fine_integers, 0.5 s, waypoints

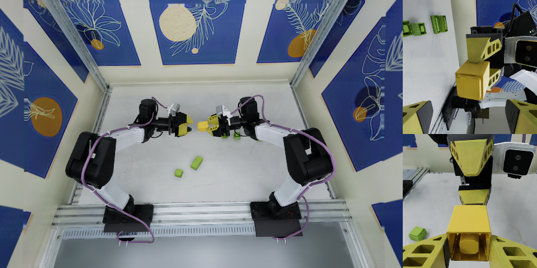R 319 -31 183, 0 98 -18, 100 0 -1, 30. L 322 42 186, 0 -99 -16, -7 -16 99, 63. Camera -113 -5 851, 51 0 -86, -2 -100 -1
31926,-3119,18307,-13486,-13310,-11124,3025,32246,4169,18560,17263,-530,526,6276

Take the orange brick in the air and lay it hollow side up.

31822,-4676,16096,-16619,-15831,-7866,2416,26084,7067,14452,21747,-995,-1008,6328
